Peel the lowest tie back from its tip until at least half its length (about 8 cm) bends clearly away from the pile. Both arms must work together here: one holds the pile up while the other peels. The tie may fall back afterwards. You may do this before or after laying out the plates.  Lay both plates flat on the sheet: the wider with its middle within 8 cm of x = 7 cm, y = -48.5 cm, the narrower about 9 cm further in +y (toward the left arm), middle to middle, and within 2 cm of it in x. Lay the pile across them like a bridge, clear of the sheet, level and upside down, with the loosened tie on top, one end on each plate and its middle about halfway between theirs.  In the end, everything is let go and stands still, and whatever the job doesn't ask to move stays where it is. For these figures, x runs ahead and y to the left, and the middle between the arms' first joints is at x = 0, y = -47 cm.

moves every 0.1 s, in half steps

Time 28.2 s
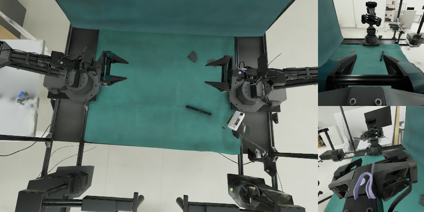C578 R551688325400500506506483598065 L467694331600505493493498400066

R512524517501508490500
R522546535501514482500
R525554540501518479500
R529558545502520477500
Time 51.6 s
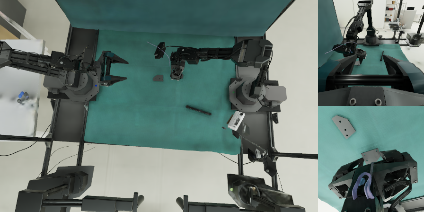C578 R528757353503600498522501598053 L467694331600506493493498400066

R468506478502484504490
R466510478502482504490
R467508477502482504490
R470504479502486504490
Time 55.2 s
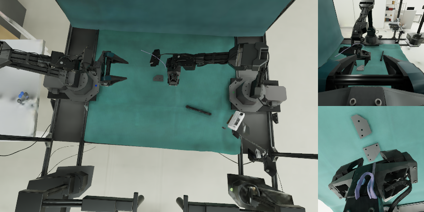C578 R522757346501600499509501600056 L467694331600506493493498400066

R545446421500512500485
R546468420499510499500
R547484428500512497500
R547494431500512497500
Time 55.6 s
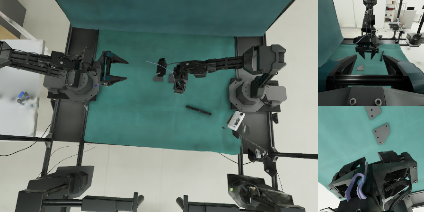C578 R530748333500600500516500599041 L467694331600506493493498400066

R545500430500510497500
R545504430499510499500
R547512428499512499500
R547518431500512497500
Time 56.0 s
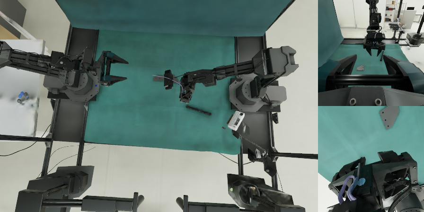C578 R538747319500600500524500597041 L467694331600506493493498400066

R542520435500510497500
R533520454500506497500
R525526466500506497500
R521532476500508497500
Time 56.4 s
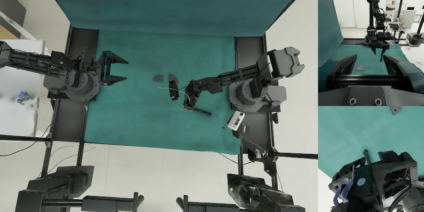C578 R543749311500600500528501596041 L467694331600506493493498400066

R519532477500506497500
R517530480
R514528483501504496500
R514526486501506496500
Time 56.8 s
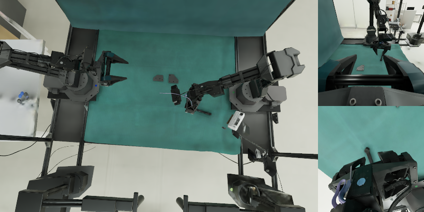C578 R545752307499600499530501595041 L467694331600506493493498400066

R512528487500504494500
R514528488500502494500
R515528490500504494500
R515528490501504493500
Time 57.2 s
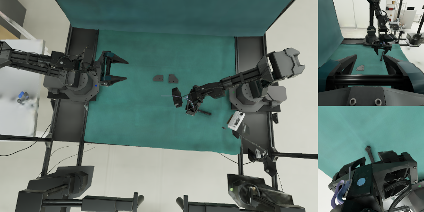C578 R546753305498600499532501595041 L467694331600506493493498400066

R513524493501502493500
R511524497501502493500
R508522500500502494500
R510522501501502493500
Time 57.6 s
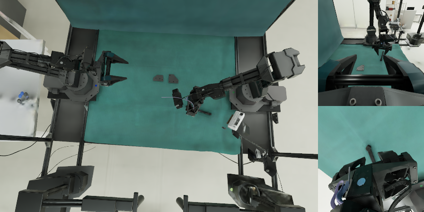C578 R546753305498600499532501595041 L467694331600506493493498400066

R507520501503502494500
R509520503501502493500
R507516501
R503508500
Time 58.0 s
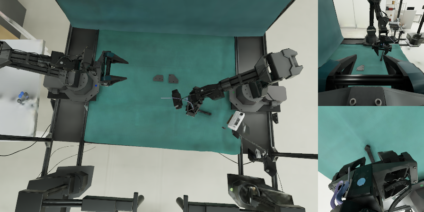C578 R547756305501600500533500594041 L467694331600506493493498400066

R503504500
hold
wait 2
R500512497
R498520493500498500500
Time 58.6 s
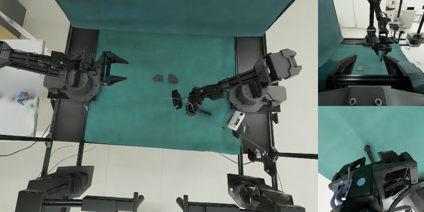C578 R547757305502600500533500594041 L467694331600506493493498400066

R498522493
R498518493
R498516493
R498516493500498500500
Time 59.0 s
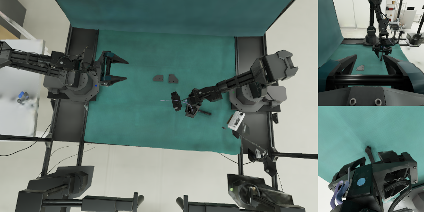C578 R547760304502600500532500595041 L467694331600506493493498400066

R498512496
R500510497500498500490
R500510497500498500490
R500506497500500500494
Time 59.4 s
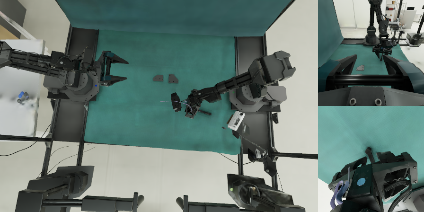C578 R547762303502600500532500595032 L467694331600506493493498400066

hold
hold
hold
hold
R500498500500500503469
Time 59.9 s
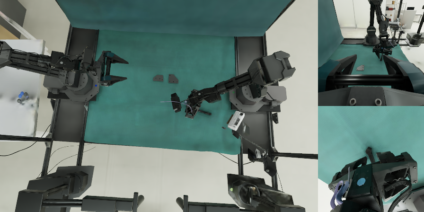C578 R547763303502600500531500595025 L467694331600506493493498400066

R500498500500500503469
R500498500500500500483
R499498501500500500494
R497496500499500501494
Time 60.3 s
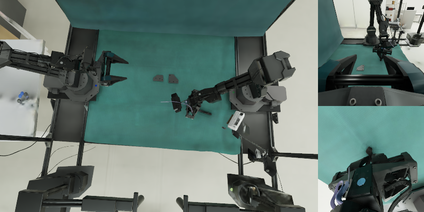C578 R547763303502600500531499595007 L467694331600506493493498400066

R497496500500500503494
R496478502 L506504497500498500460
R497478503 L507506496500494500460
R494464503 L514512488497492500460
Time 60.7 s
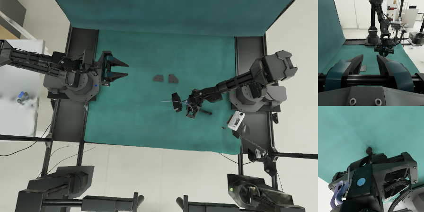C578 R548761303502600500531499595007 L468694332600505495495502400027

R489450506497506509494 L519518483494488500477
R485436510493512519494 L521522484490484502489
R481442515489520529494 L519524485493484502500
R483458517489526531494 L519522485494484500500
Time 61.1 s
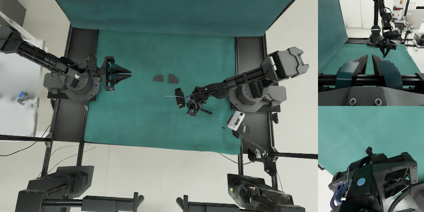C578 R546752304493600497535505593007 L471697329600505502502500400009

R486470520488530533494 L519518485499484499500
R486472520488530533494 L519512483500486497500
R486474523488530533494 L519510480500486497500
R485474524488530533494 L519508480500486497500
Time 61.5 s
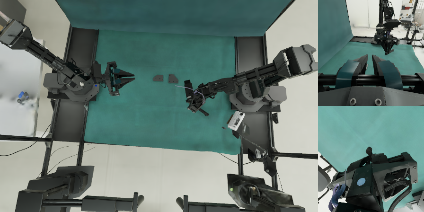C578 R544747306472596493548520585007 L474702327599505512512501401009

R482474524487530534494 L521508478498488496500
R482476527487530531494 L519510480498486496500
R481478532487530531494 L519510480498486496500
R479478533487530531494 L518508476498488496500
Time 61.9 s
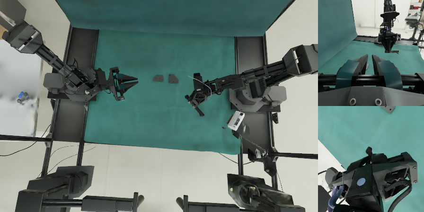C578 R541741310450586493557539572007 L478706323598505521521502402009

R479482533485532530494 L519508477498488496500
R478482534485532530494 L518508478498488496500
R477482536485532530494 L518510478498486496500
R478482537488530530494 L516510477498488496500
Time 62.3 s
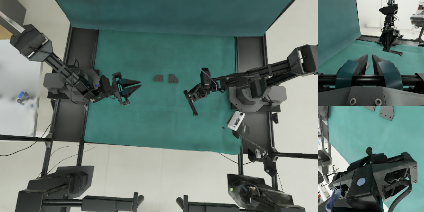C578 R537738315434575496561557555007 L481709321595504530530502405009

R477484539488530530494 L518508478498488496500
R475484540488530530494 L518510478498488496500
R477484542488532530494 L519510477498486496500
R477486544486534529494 L519508477498486496500
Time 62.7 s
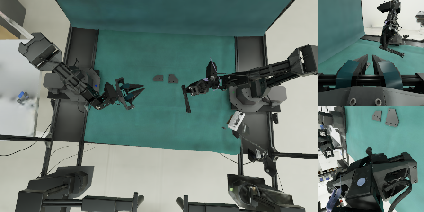C578 R533733321420560503556572540007 L484712318592503538538503408009

R477490547484534529494 L518508478498488496500
R477490547485530527494 L517508480496488496500
R476488549488528530494 L518508481496488496500
R476488549488528530494 L521508481497488494500
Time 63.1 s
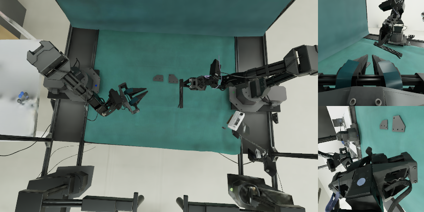C578 R529730328412545513547586522007 L488716315589502546546503411009

R477488547489528531494 L521506484498486496500
R477490550489528531494 L521506484498486496500
R477488550489528531494 L524504487498488496500
R477486550491526533494 L524504490498488496500
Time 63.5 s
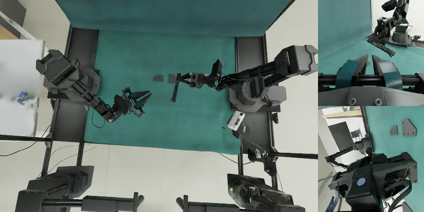C578 R525726335407528525531595508007 L492719313585501553553503415009

R485492536496518521494 L515498495498492496500
R484488531498514520494 L516494501498492496500
R482486530495514523494 L518492504498490496500
R482484533495516523494 L518492504498492496500
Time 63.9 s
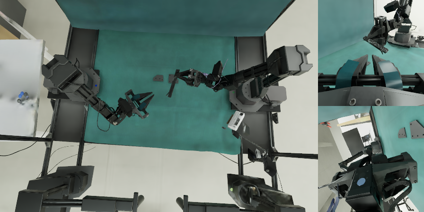C578 R523724339407517532518598503007 L495721312582501557557503418009

R486490526499512516494 L511490503498494496500
R489492523499510513494 L510488504497494497500
R489492520499508513494 L509486505497494497500
R488492521500508514494 L510488507498494496500
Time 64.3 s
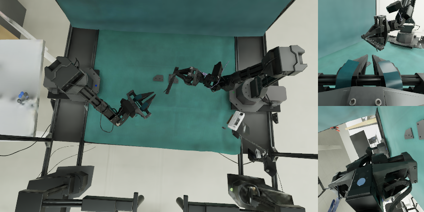C578 R521722341407509536510600500007 L497721313580501560560504420009

R488490521500508514494 L509488508498496496500
R489488523499508516494 L510486507498496496500
R492492520499508513494 L510486507498496496500
R493496516502506507494 L506484503
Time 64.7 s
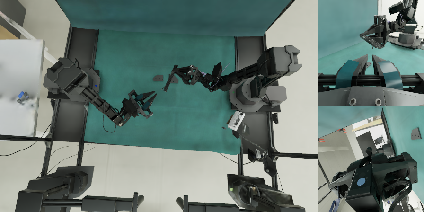C578 R520720343408502539502600499007 L498722314578500562562504422009

R495500511 L503484503
R497502509 L500484503
R497502509 L501484501
R497502509 L500484500
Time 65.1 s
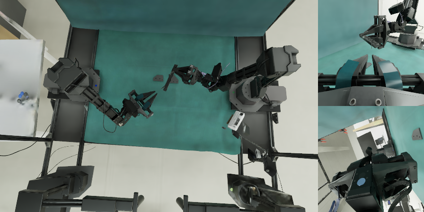C578 R520720344408501540501600499007 L498722314578500562562504422009

R496502507 L500484500
R499500504 L500484500
L500486500
L500488500
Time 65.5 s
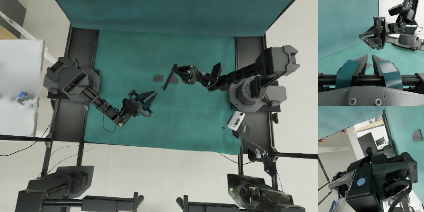C578 R520720345409501541501600500007 L498721314578500562562503422009

L500492500
hold
hold
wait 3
L512500511
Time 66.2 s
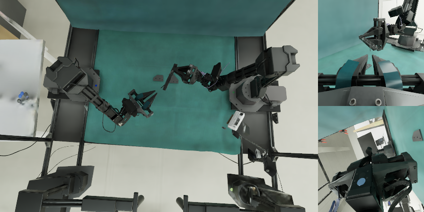C578 R520720345409501540501600500007 L498720314578499562562502422009

L522500518
L526500522
L522502518
L517504511
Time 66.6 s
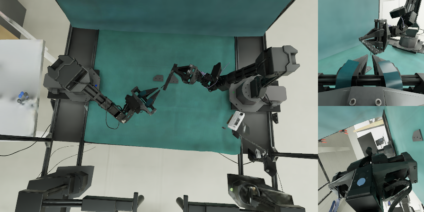C578 R520720345409501540501600500007 L502719317578499563563502422009

L516504510
L514504508
L514506511
L513508510
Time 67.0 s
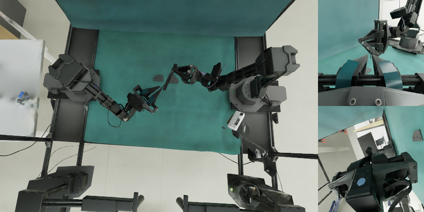C578 R520720345409501540501600500007 L504719319578499563563501422009

L509508508
L506508503
L504510501
L504508501
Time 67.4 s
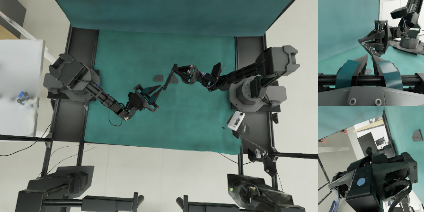C578 R520720345409501540501600500007 L505719320578499562563501422009

L503508500
L503508500500500503491
L501510499500500503491
L501508499
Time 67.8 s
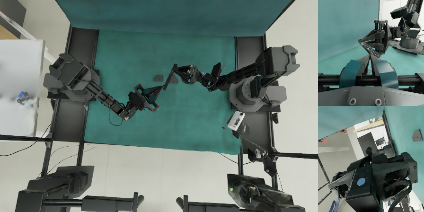C578 R520720345409501540501600500007 L505719320578499562562501422000

L501508499
L501508499
L500506500
L499506501
L499506501
L499506501
L499504501
L499504501
hold
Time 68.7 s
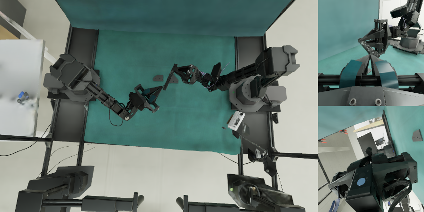C578 R520720345409501540501600500007 L505719320578500562562502422000

hold
L499500501500514500500
L497500503500528500500
L492498511499538499500
L488496519499544499500
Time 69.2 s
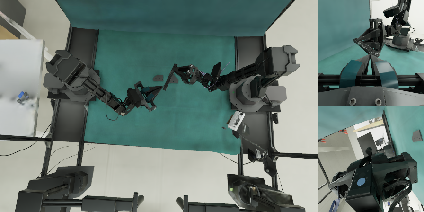C578 R520720345409501541502600500007 L505720321588500548548501412000

L484496526500544500500
L479498530501544501500
L474498536501544501500
L471498539501542501500
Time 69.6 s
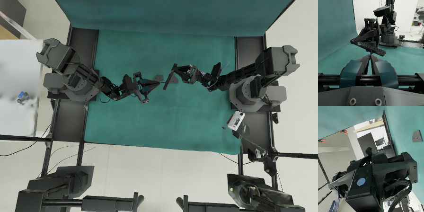C578 R520720345409501541501600500007 L502720327597501524524500403000

L470500537503540500500
L471500530503538500500
L478498517503524500500
L481496515503518500500
